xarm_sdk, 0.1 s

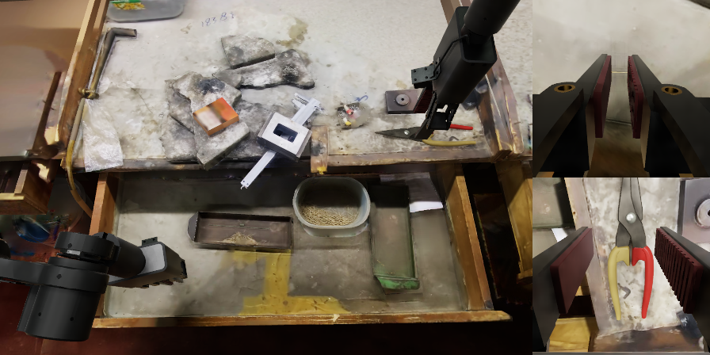R 656 -269 63, 6 0 -100, 100 -4 6, 47. L 380 192 -97, 12 1 -99, 29 -96 3, 13. Camera 232 -34 656, 45 7 -89, 6 -100 -4
right.set_servo_cartesian([655.7, -269.3, 63.4, 176.6, -0.1, 87.9])
right.set_gripper_position(471)
left.set_servo_cartesian([380.0, 192.1, -96.7, 178.5, -6.5, 16.9])
left.set_gripper_position(125)

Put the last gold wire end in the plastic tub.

right.set_servo_cartesian([655.8, -269.2, 63.6, 176.6, 0.0, 88.0])
right.set_gripper_position(479)
left.set_servo_cartesian([384.1, 184.1, -79.0, 178.2, -7.2, 16.6])
left.set_gripper_position(46)
